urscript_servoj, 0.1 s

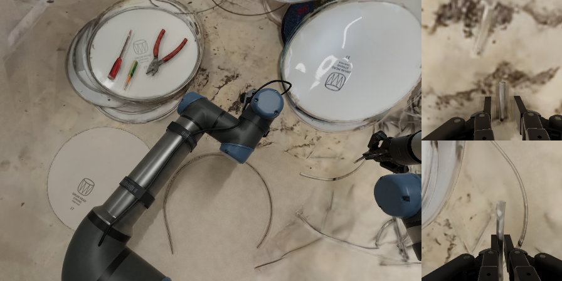R joints -90 -100 -104 -66 90 61, 529 -529 155, 0 0 -100, -88 -48 1, 9. L joints -123 -148 -47 -75 90 -36, 629 -169 20, 0 0 -100, 4 -100 0, 26. Camera 459 -41 794, 17 1 -99, 2 -100 -1
servoj([-1.5645, -1.7412, -1.8184, -1.1520, 1.5691, 1.0586]) # right
rq_move(230) # right
servoj([-2.1470, -2.5819, -0.8231, -1.3140, 1.5765, -0.6272]) # left
rq_move(180) # left

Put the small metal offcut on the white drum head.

rq_move(254) # right
servoj([-2.1471, -2.5848, -0.8259, -1.3089, 1.5765, -0.6280]) # left
